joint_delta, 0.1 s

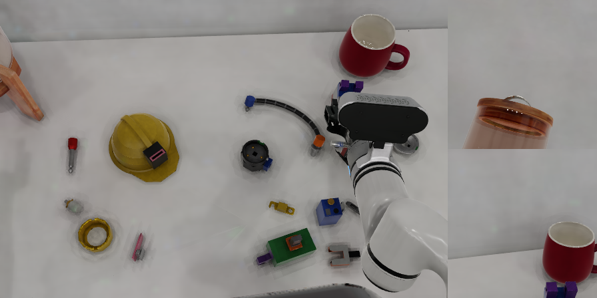R joints 14 112 -131 -91 -31 63 79, 458 -230 104, 80 -19 -56, -23 -97 0, 54. L joints -11 -118 101 16 -19 88 -26, 425 325 235, 93 -5 38, -14 -96 23, 62. Camera 98 21 775, 43 -5 -90, -12 -99 0

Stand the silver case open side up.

R519492497520511495520499
